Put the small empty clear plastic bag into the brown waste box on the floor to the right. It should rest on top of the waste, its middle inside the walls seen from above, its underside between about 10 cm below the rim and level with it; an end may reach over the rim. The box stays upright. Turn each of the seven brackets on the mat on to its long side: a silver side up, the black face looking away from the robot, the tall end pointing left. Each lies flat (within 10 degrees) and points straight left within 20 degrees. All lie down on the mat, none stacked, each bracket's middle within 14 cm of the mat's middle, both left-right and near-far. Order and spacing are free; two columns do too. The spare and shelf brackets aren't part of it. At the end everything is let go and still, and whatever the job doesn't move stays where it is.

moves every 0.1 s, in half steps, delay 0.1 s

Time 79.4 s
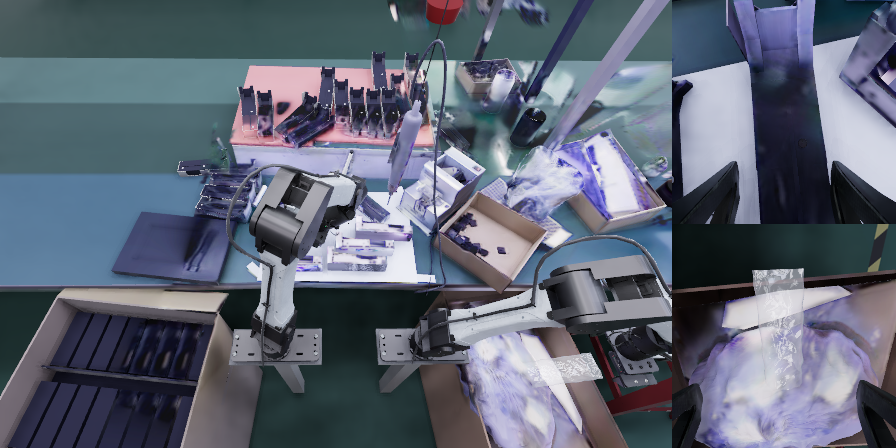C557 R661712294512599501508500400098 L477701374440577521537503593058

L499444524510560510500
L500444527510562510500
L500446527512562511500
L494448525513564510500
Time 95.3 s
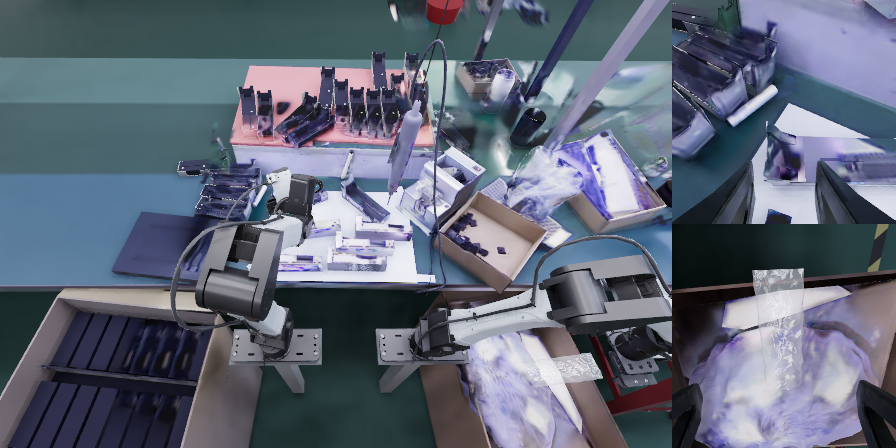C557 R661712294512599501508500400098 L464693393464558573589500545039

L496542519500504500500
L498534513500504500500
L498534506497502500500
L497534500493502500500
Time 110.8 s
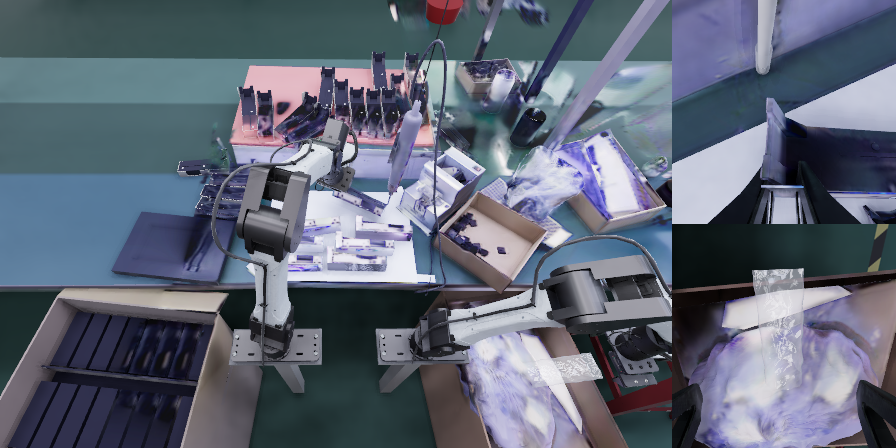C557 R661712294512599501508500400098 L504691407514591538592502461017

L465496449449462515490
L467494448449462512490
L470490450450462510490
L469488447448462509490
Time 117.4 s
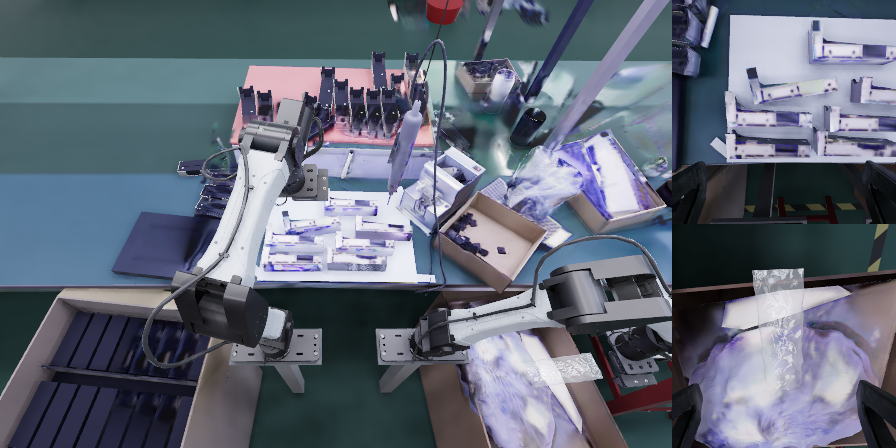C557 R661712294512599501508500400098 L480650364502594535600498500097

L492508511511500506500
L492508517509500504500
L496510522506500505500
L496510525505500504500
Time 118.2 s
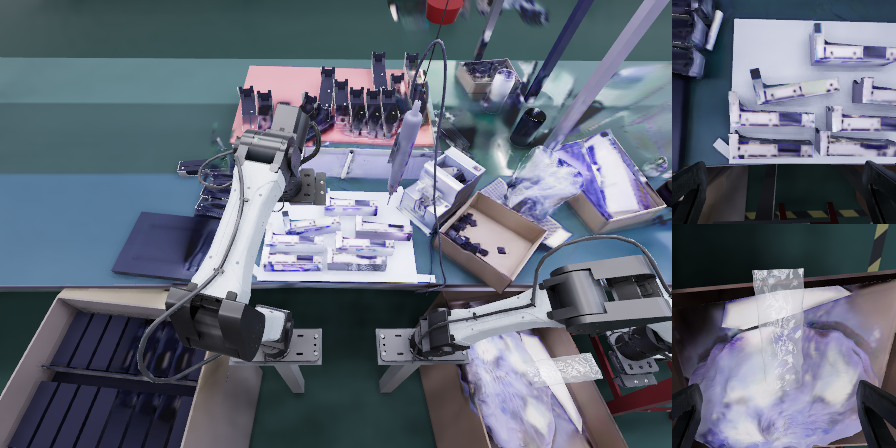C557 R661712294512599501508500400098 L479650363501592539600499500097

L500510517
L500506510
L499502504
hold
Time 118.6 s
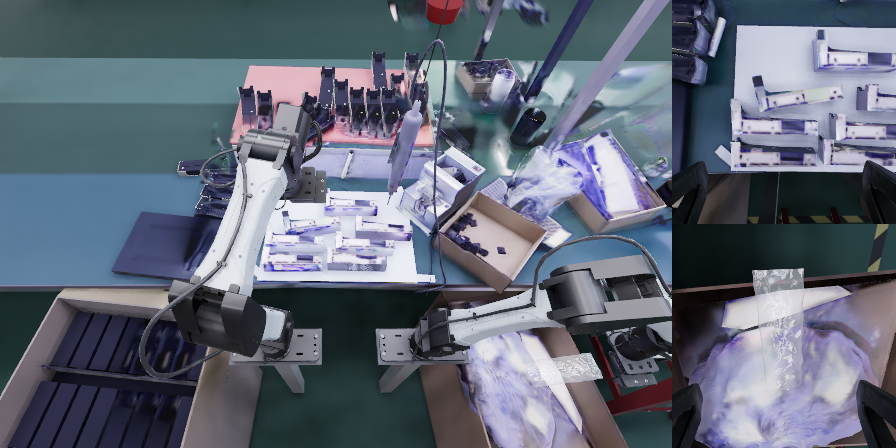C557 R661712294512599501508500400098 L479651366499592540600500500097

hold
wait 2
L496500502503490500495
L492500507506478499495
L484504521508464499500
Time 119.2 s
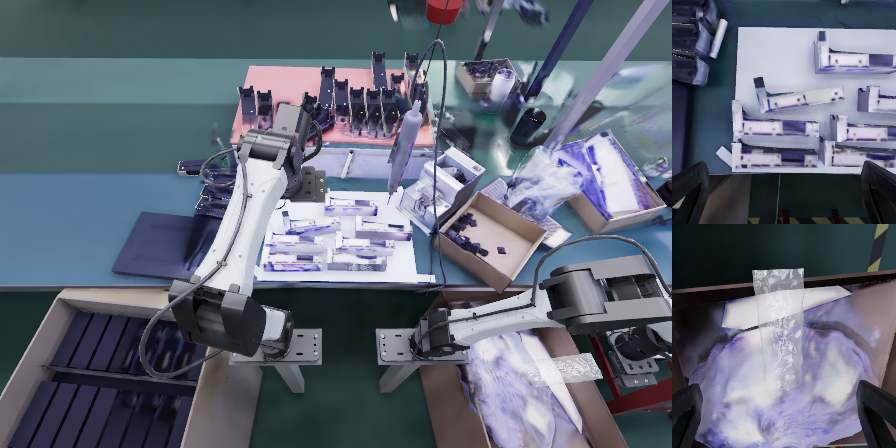C557 R661712294512599501508500400098 L478652366498592540600501503093

L480504533514456498500
L474510548516450499500
L469516559518446499500
L462522571519444502500
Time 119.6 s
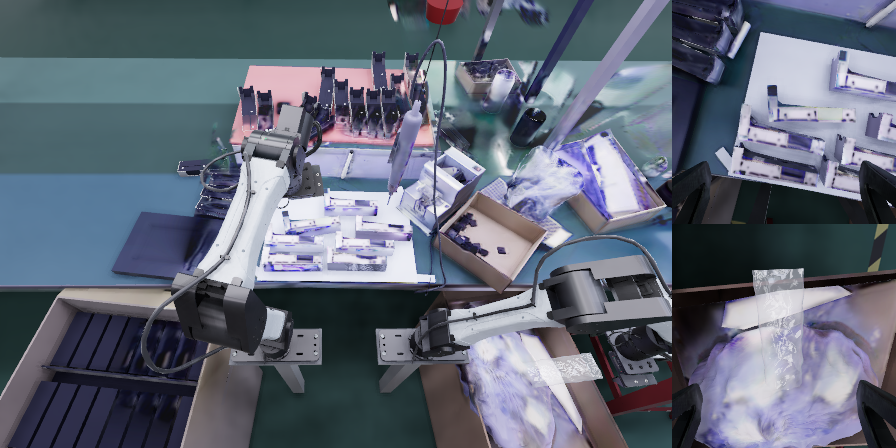C557 R661712294512599501508500400098 L475654371489590543597501523093

L454528578519444502500
L461518563517456500500
L458520563517456500500
L457522565519458502500
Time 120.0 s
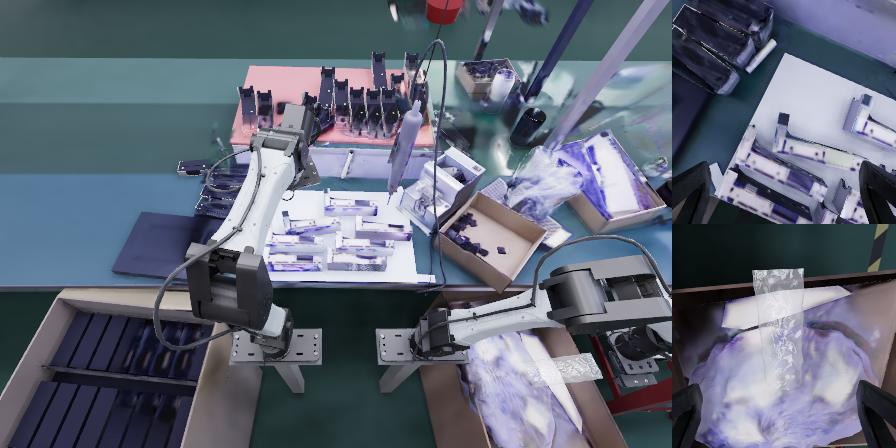C557 R661712294512599501508500400098 L470659381478587544590501543093

L458524563516460502500
L455534564515458504500
L453536563515456504500
L455536561514458505500
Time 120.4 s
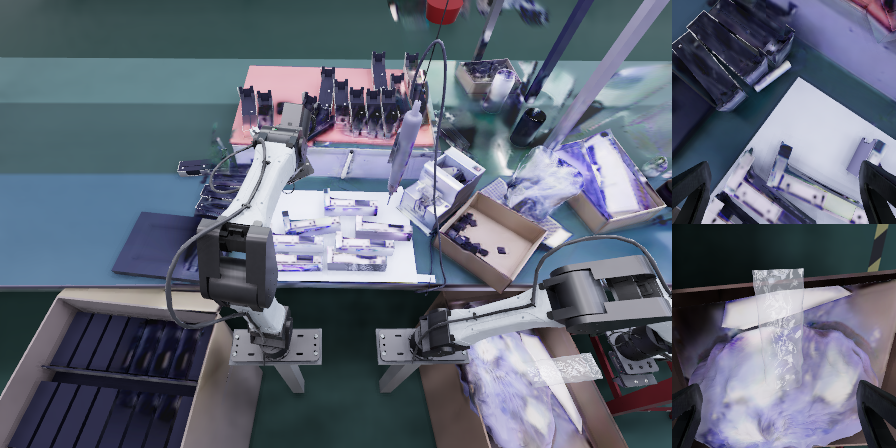C557 R661712294512599501508500400098 L465666390469585543581500559093

L453540560514456505500
L452542561514456505500
L456534559515456506500
L456536559515456506500
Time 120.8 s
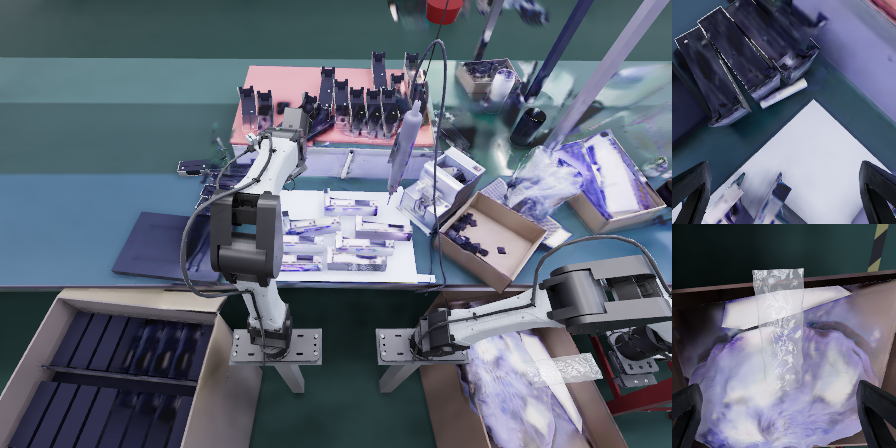C557 R661712294512599501508500400098 L459677398459584536568503573093

L460538557517456508500
L461540553517456508500
L463544542514458508500
L469540534511460508500
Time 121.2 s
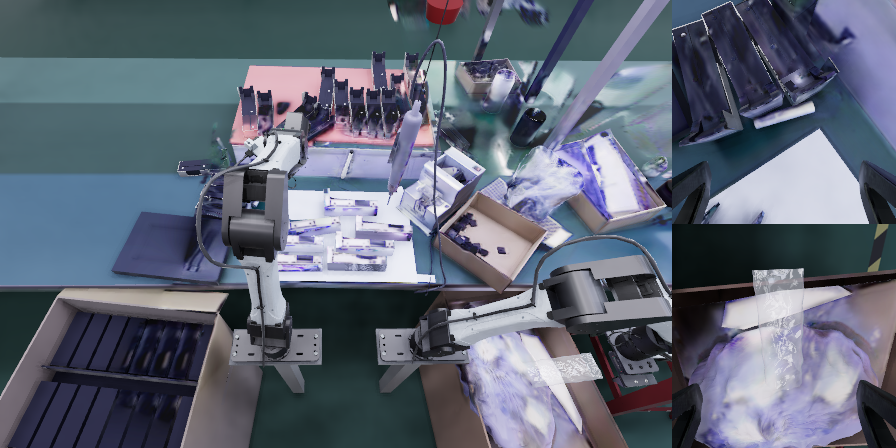C557 R661712294512599501508500400098 L454687405450582529554502584093

L474534528511464508500
L478526523510470507500
L482514514508476506500
L484510511507480508500
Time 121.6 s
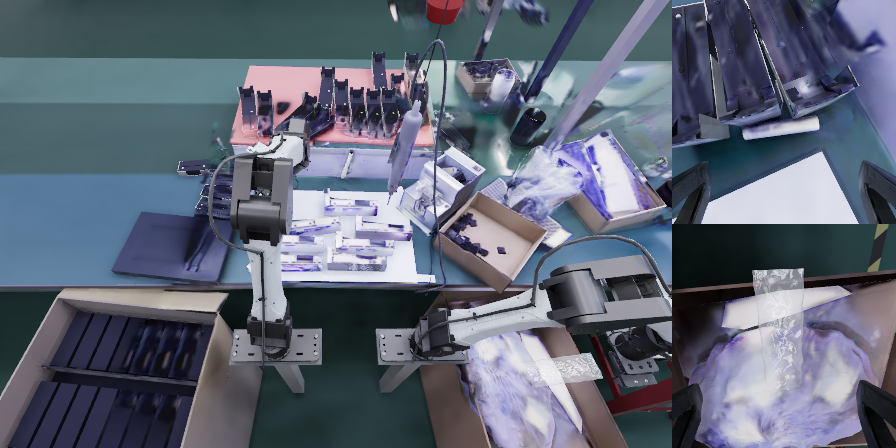C557 R661712294512599501508500400098 L452694408445580524542502591093

L486508509505484506500
L488510506504486505500
L489510504502486507500
L491508506502488507500
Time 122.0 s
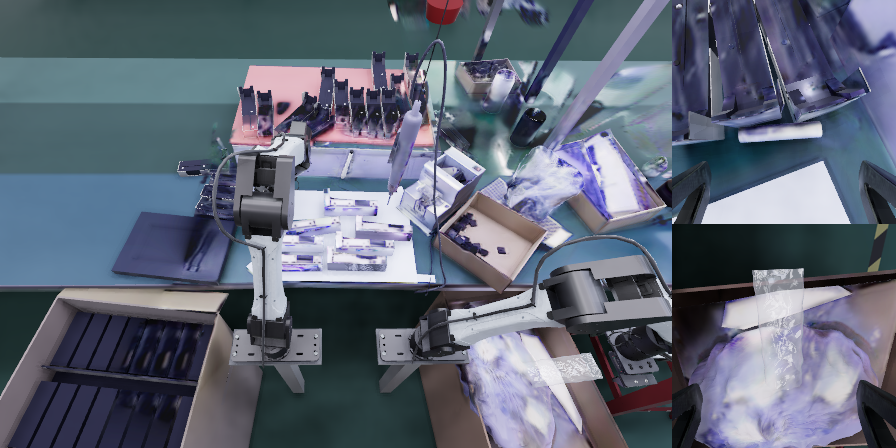C557 R661712294512599501508500400098 L452697409443579522538502593093

L492508507502488507500
L491510506501488506500
L492504504502490504500
L493498502502492504500
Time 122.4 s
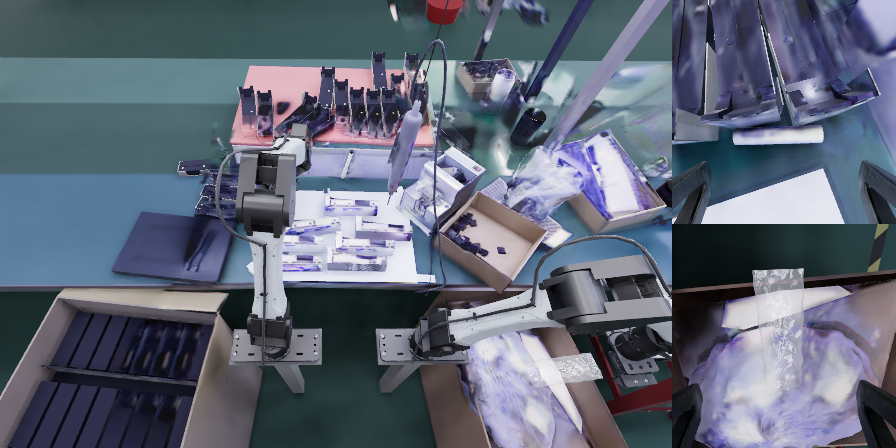C557 R661712294512599501508500400098 L451700410441578520534501594093

L493494500501494506500
L493494500501496506500
L493494500499496504500
L493494500499496504500
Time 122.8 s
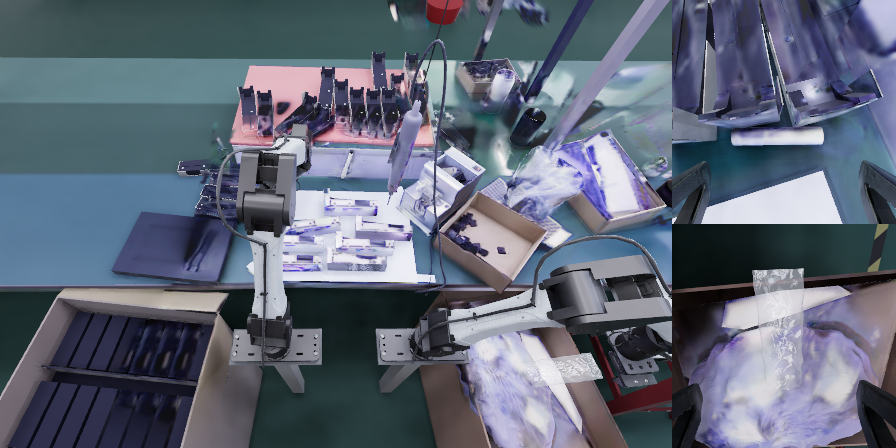C557 R661712294512599501508500400098 L451699410441578520533500594093

L494496501
L497498498
L498500496
L499500494
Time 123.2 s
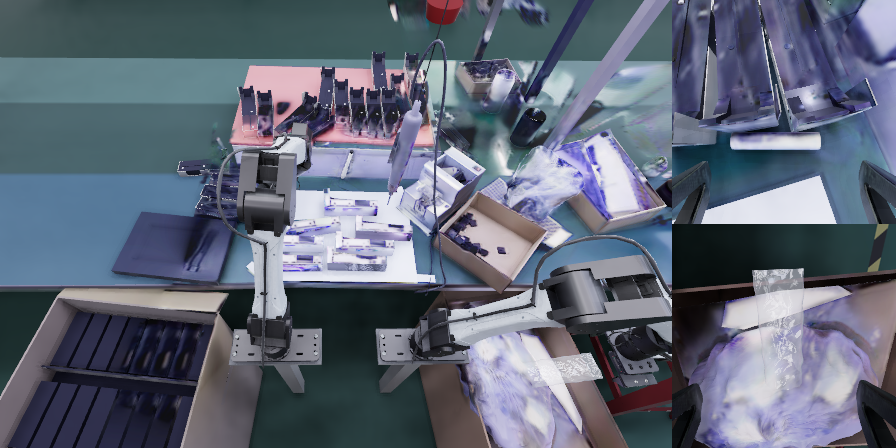C557 R661712294512599501508500400098 L450699410439577520532501595093

hold
hold
hold
hold
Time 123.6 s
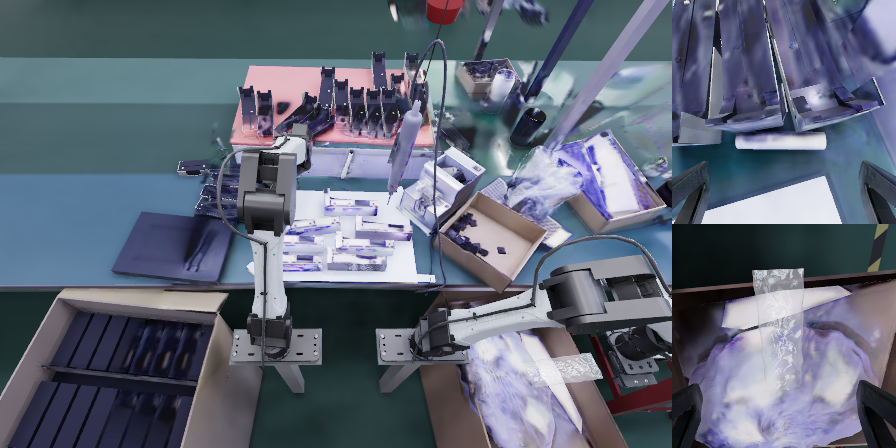C557 R661712294512599501508500400098 L450699410439577519531502595093

hold
L494510508505500504495
L488518516508502509495
L483534512507502510500
L482552501502502511500
L482554494497504508500
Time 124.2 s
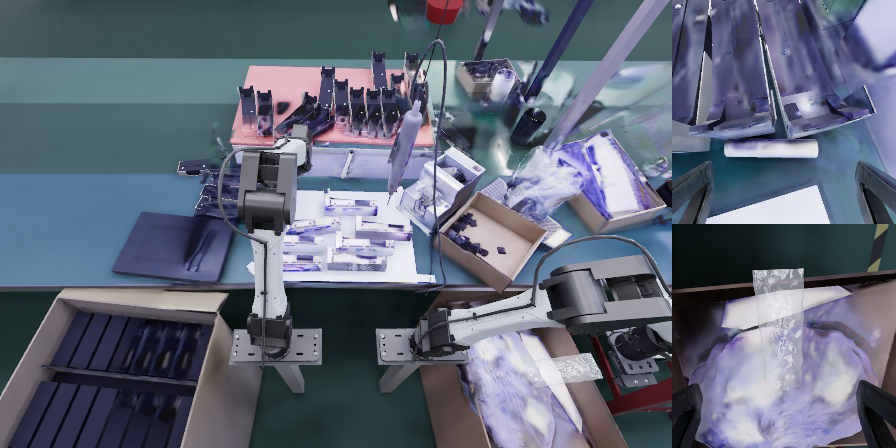C557 R661712294512599501508500400098 L449702411436574522531499595088

L482550494498504506500
L484536495499502504500
L484530495
L488524496498502503500
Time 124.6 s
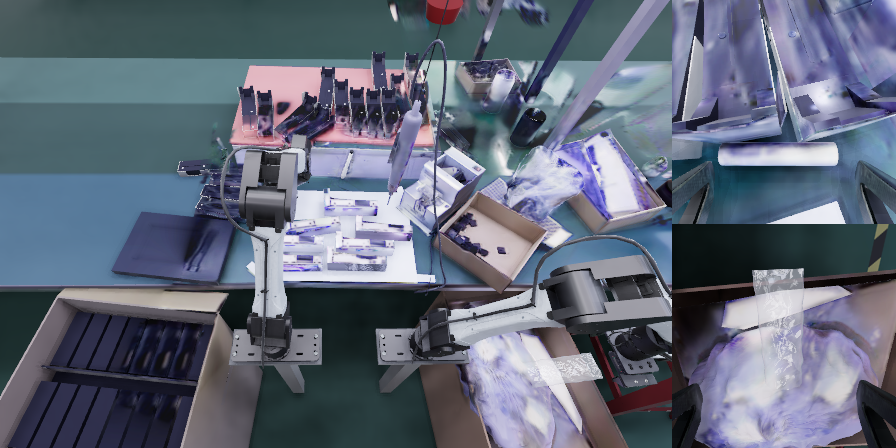C557 R661712294512599501508500400098 L447707411435573521532501595088

L489522492
L492516491
L492514491
L493512490496500502495
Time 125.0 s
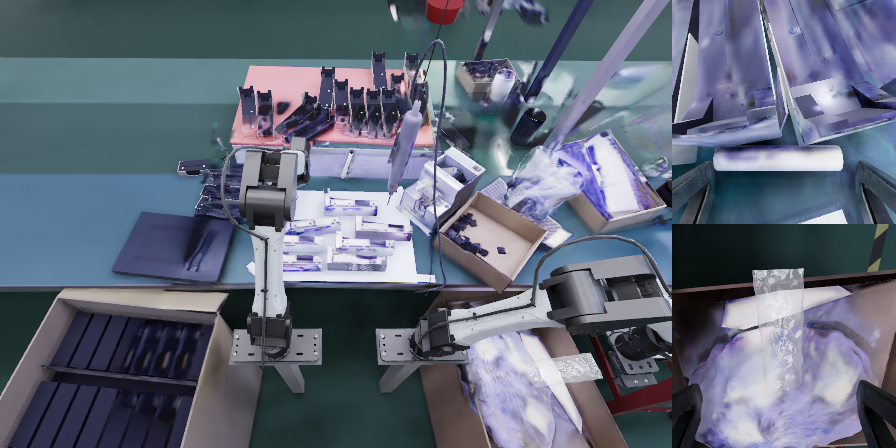C557 R661712294512599501508500400098 L447709411435573521532501595088

L493512490494500501495
L493512490494500501490
L493512492497500500490
L496510495497500500490
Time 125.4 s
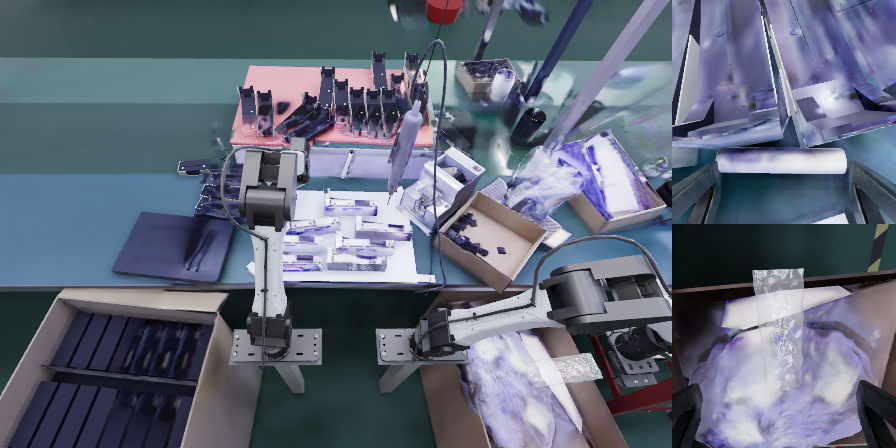C557 R661712294512599501508500400098 L446709411434572521532502595076

L499510494498500499491
L501506496497500498495
L501506496
hold
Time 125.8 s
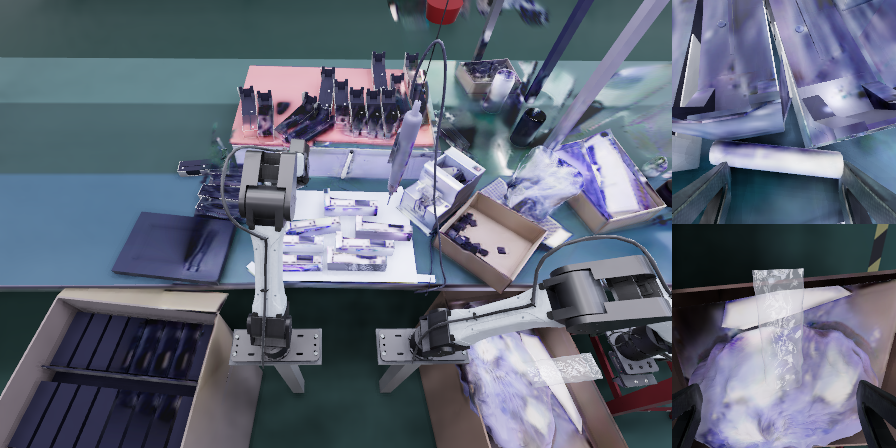C557 R661712294512599501508500400098 L446710410434572520532503595068

hold
hold
L509488502501506498500
L512474504501508498500
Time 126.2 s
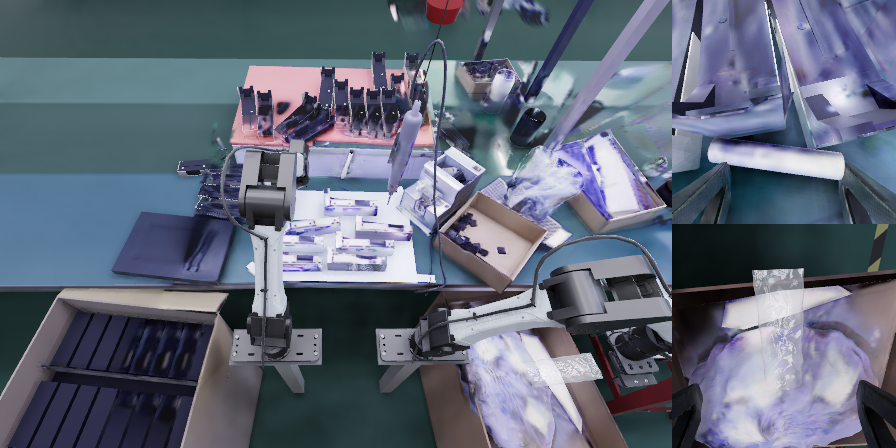C557 R661712294512599501508500400098 L446710410434572520532503595068

L517462508504516498500
L522452511506522499500
L526454519507530498500
L524454531510536497500
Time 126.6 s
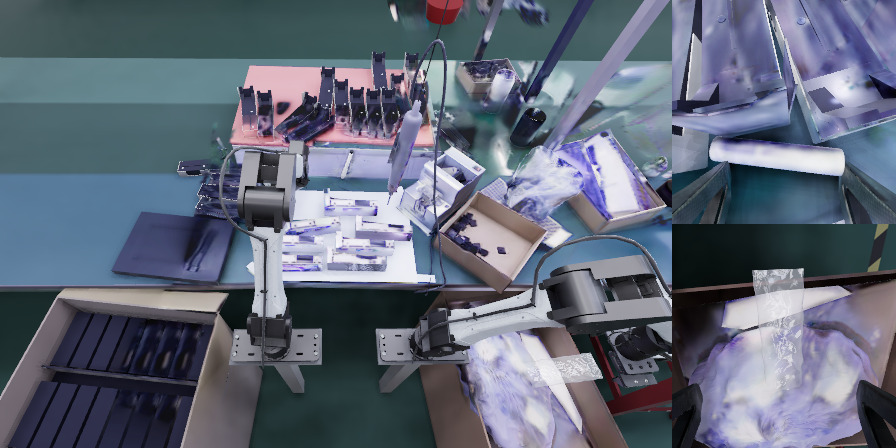C557 R661712294512599501508500400098 L446710408435573521539507592068

L526458542514540498500
L525460546515542496500
L527460550517542498500
L529462552516544495500
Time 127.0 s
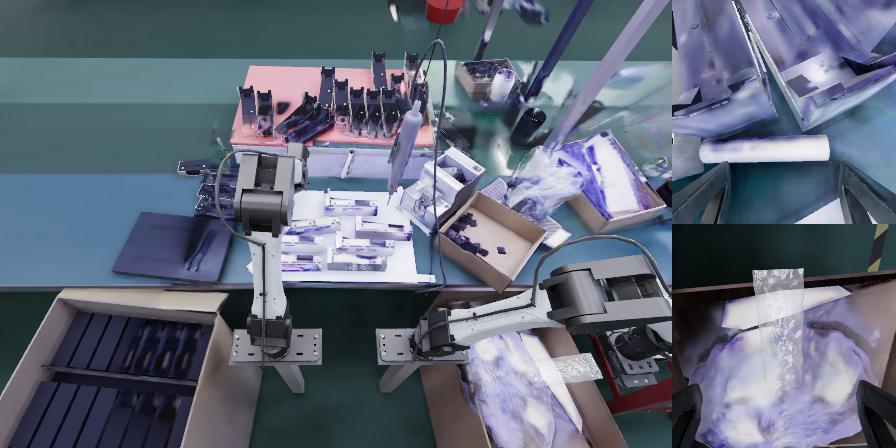C557 R661712294512599501508500400098 L448709410440574531554508584068

L527470548516538495500
L528478543515532494500
L527480538514524495500
L522484531514516495500
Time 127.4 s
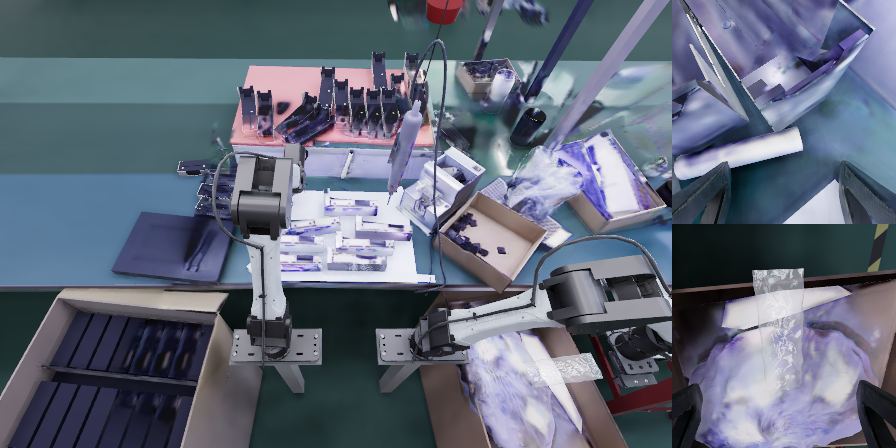C557 R661712294512599501508500400098 L450710413446574540566507575068

L518488526514510495500
L515488524514508495500
L513486520511506496500
L511486518511504496500
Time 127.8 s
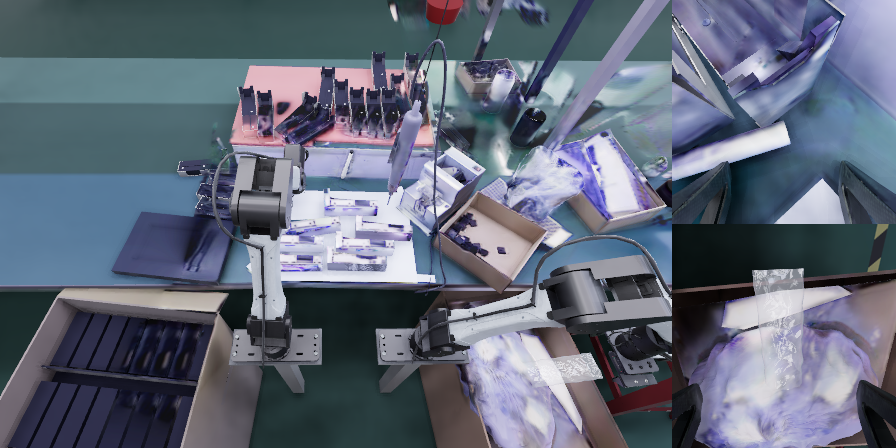C557 R661712294512599501508500400098 L450710414448574543568505573068

L511486516510504497500
L511486516510504497500
L511486516510504497500
L509486514510502497500
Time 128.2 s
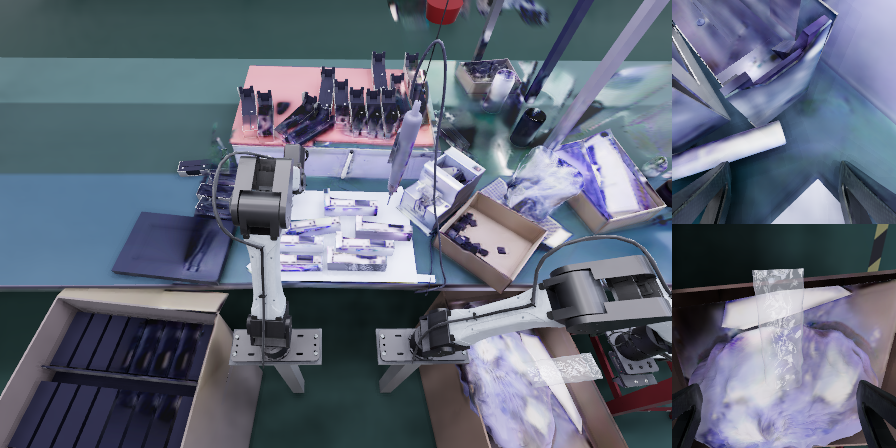C557 R661712294512599501508500400098 L451710415449574544569504573068

L507486510507502498500
L504486508
L501486506
L499486504
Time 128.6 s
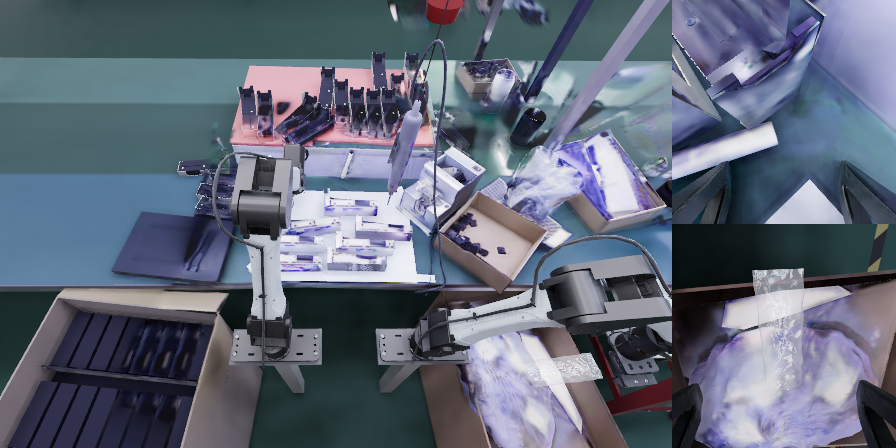C557 R661712294512599501508500400098 L451710415450574546569502572068

L499486504
L499488504
L500488503
L499492502
L499494502
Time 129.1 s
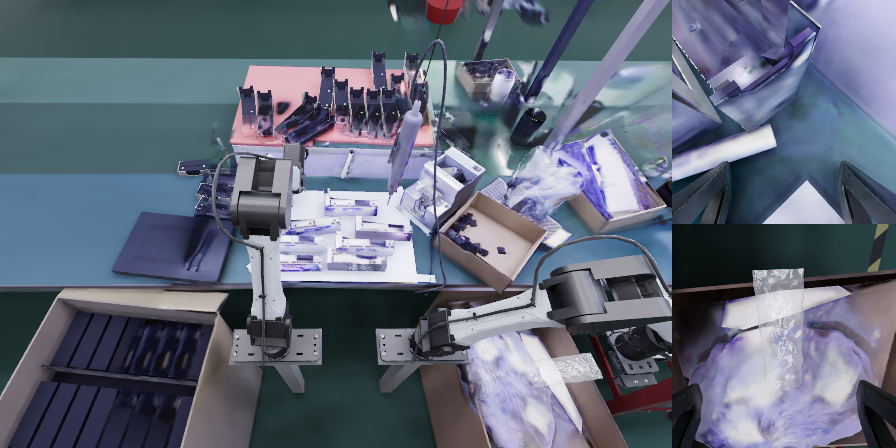C557 R661712294512599501508500400098 L451709416450573547569501572068

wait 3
L500482497502494504500
L501464496504490505500
L493456490506478512527
L487452488511466516527
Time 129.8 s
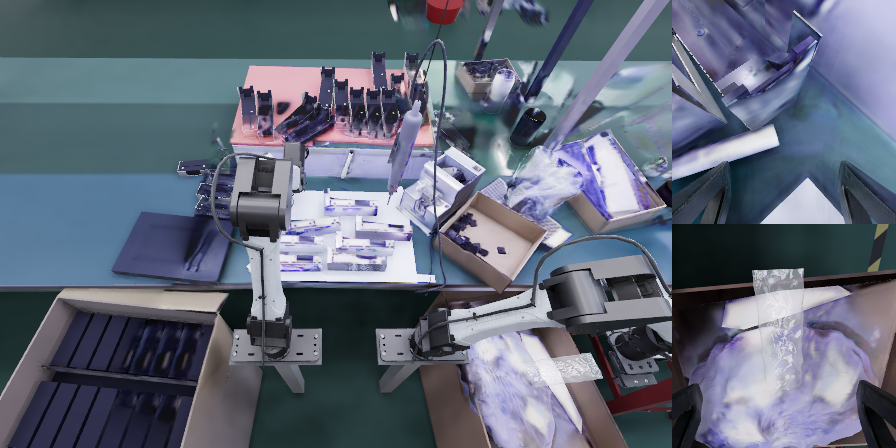C557 R661712294512599501508500400098 L452706415448572546568502574080

L478466483513460520514
L471482476512458521500
L468492476509460522500
L474500481505470516500
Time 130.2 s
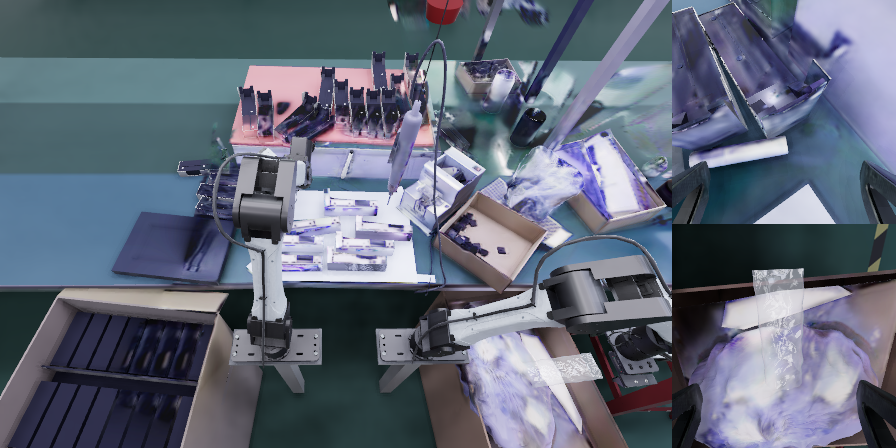C557 R661712294512599501508500400098 L450700414436565541555500584094

L478508483504472515500
L478518479501470516500
L477520478500468517500
L480520477500472517500
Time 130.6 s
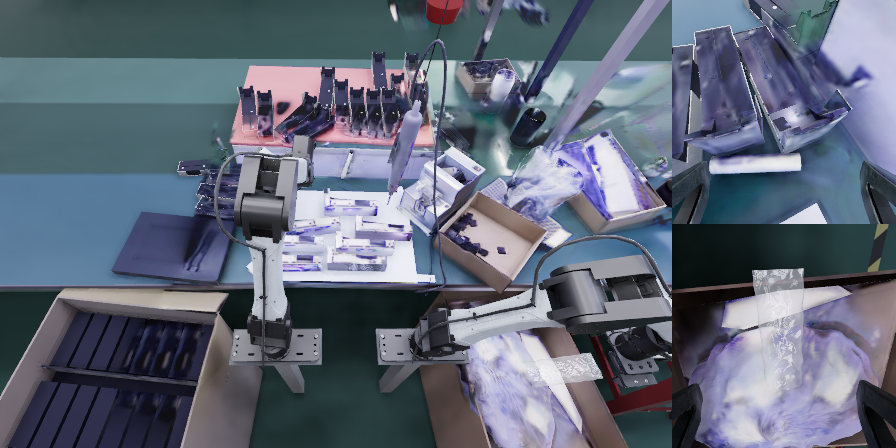C557 R661712294512599501508500400098 L447698413427559535542498591094

L483520480496480515500
L489520482494486511500
L494520488493490510500
L494520491492494507500
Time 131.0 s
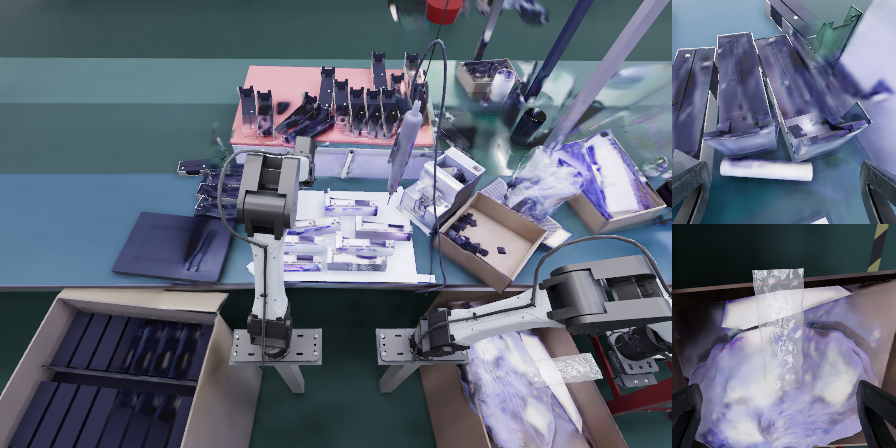C557 R661712294512599501508500400098 L445698412424557532537497593094

L496522492492496507500
L497522490492498507500
L498512493495498504500
L500504497
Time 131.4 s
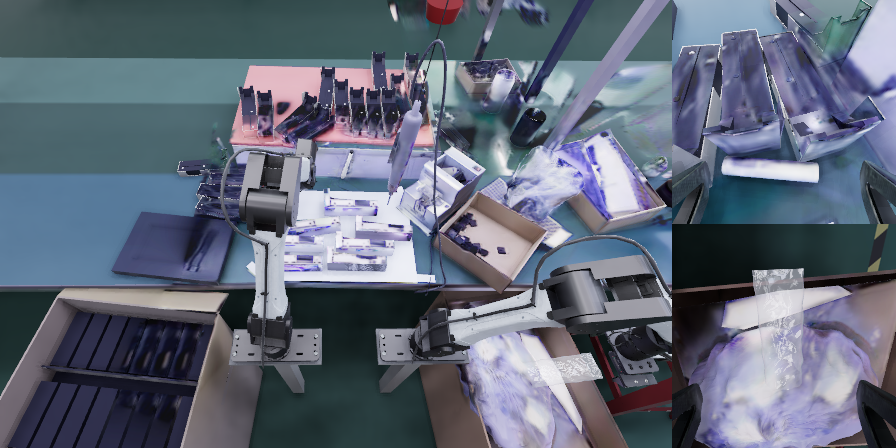C557 R661712294512599501508500400098 L445701411422555529536501593094

hold
hold
hold
hold
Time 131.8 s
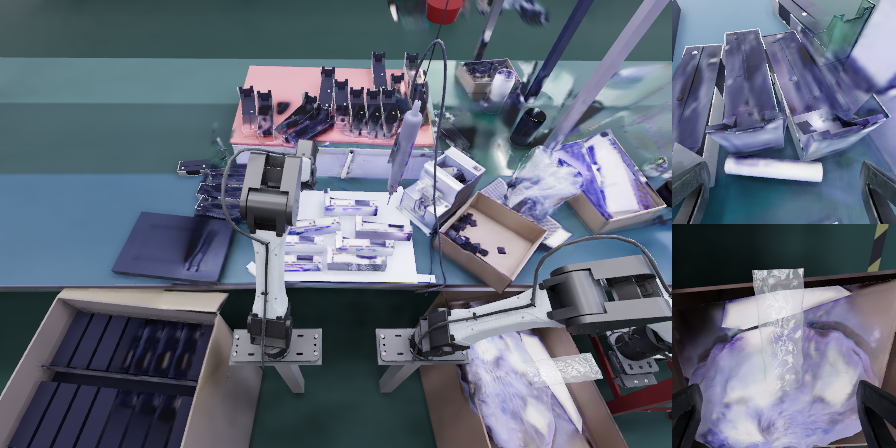C557 R661712294512599501508500400098 L445700411422555529535501594094

hold
L494514501
L489526502
L488528499
L488530499
L486530495
L485530494
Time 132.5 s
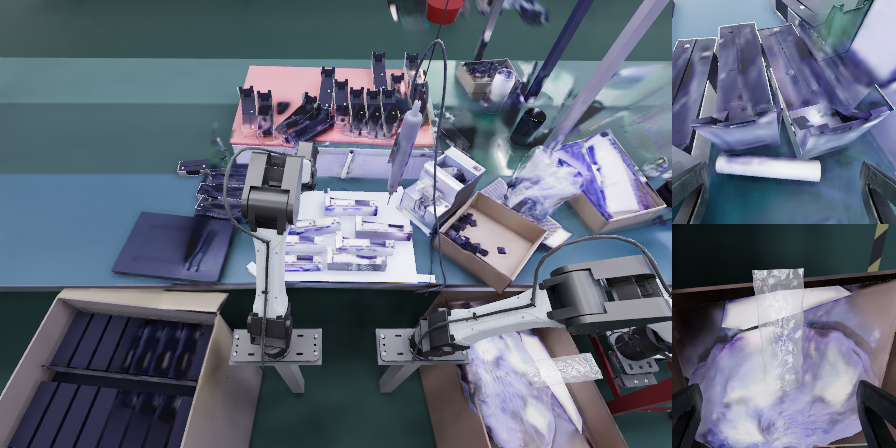C557 R661712294512599501508500400098 L445703412422555529535500594094

L488526493
L490526493
L490526493
L490528493
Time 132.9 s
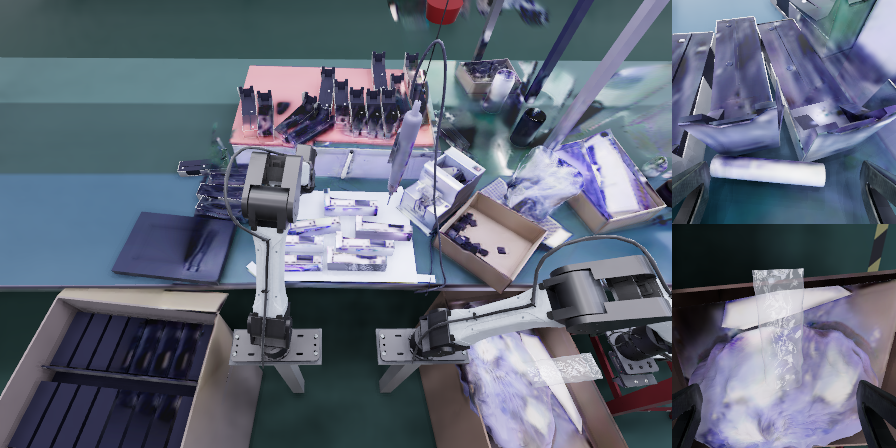C557 R661712294512599501508500400098 L444706412422554530535500594094

L490528490
L492524491
L492520491
L493516492
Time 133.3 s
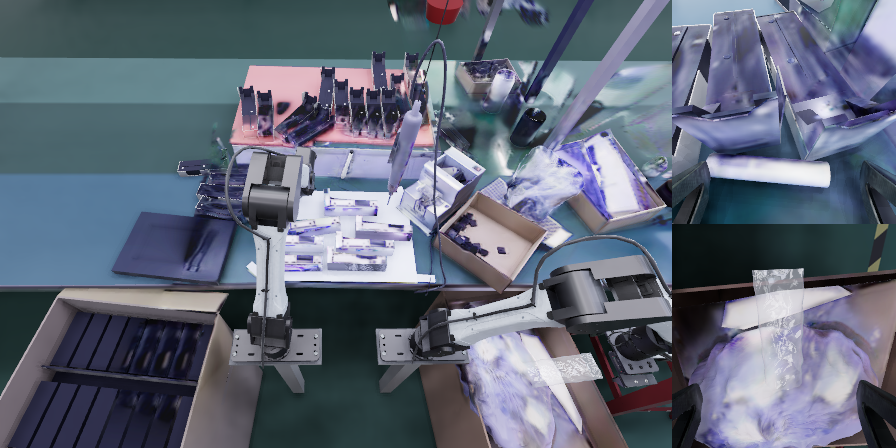C557 R661712294512599501508500400098 L444708412421554530535500594094

L492516491
L493514490
L493514490
L494512491
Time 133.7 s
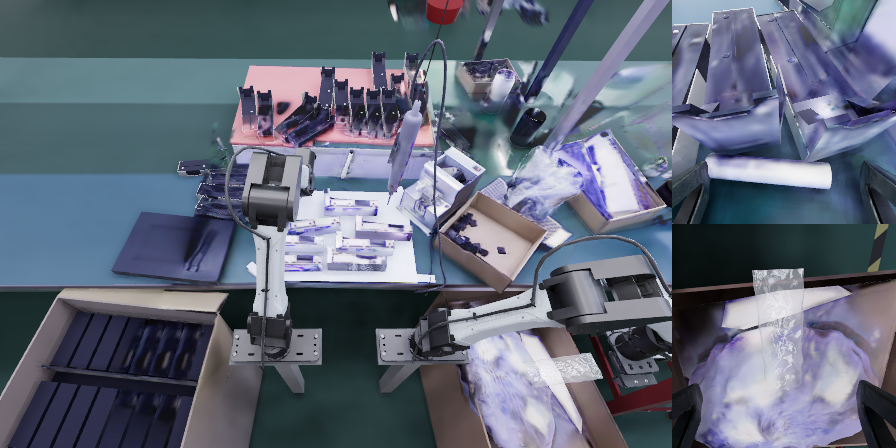C557 R661712294512599501508500400098 L443708411421554529535501593094

L496508495
L500506500
L503504502
L504502501
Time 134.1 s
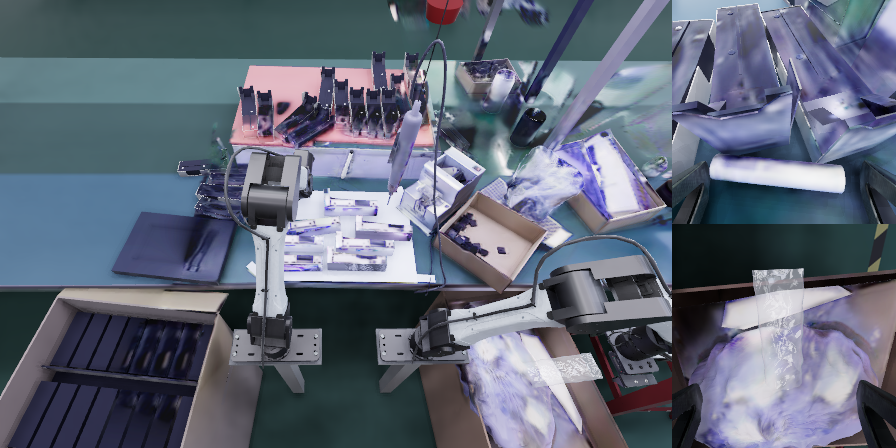C557 R661712294512599501508500400098 L442709411421555529535502594094

hold
hold
hold
hold
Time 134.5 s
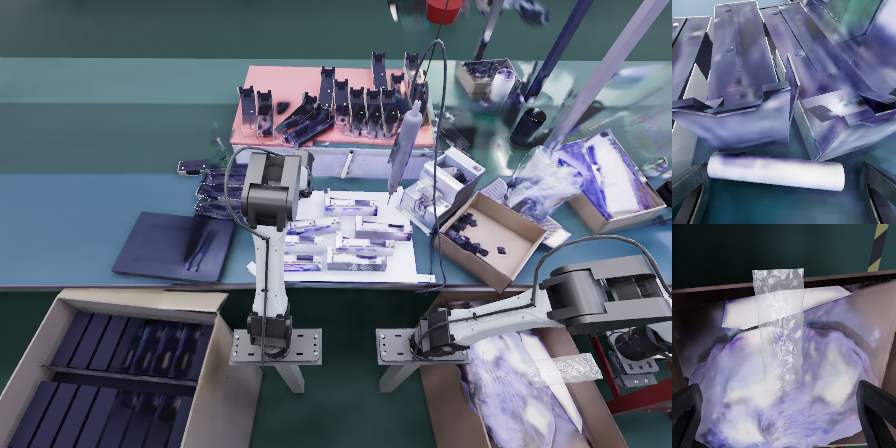C557 R661712294512599501508500400098 L442710411422555529536502593094

L500500503500504500500
L501500506500508500500
L503498510502512501495
L503496512500516500495
L504494511498514499494
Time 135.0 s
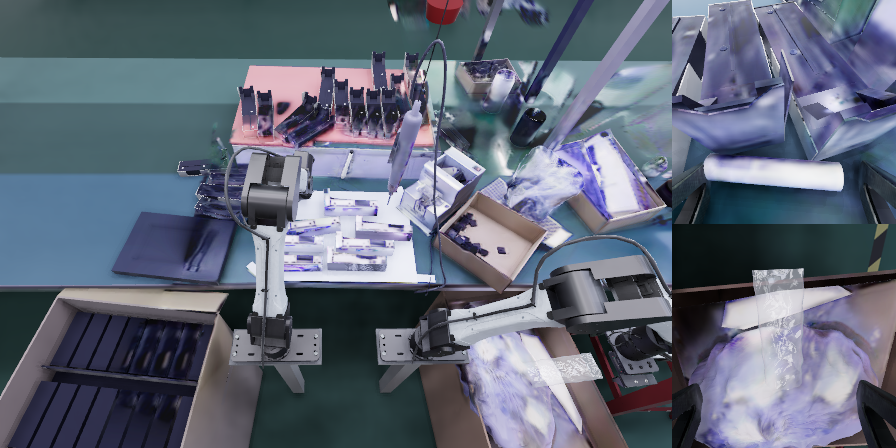C557 R661712294512599501508500400098 L442710412422554533539501592089

L506494509498514499494
L507494508498510496500
L505496504496508495500
L506494502496506495494
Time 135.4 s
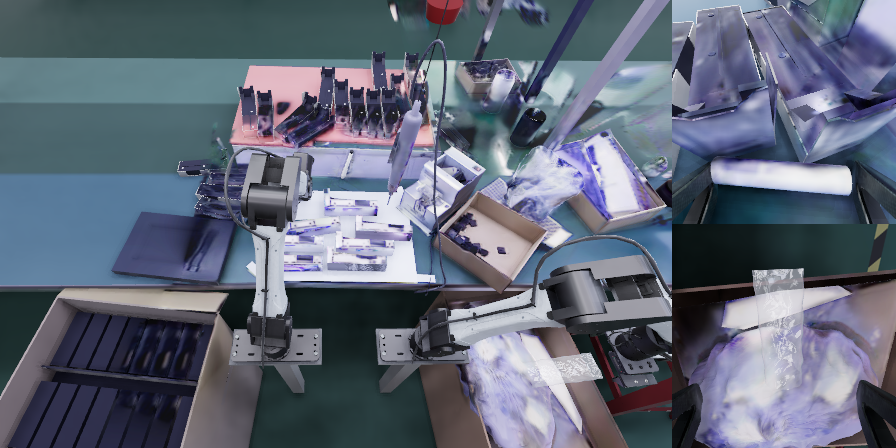C557 R661712294512599501508500400098 L442710413423553535542501591084

L504496501496506495495
L506494499496506495494
L504494498498504496494
L504494498498502499495
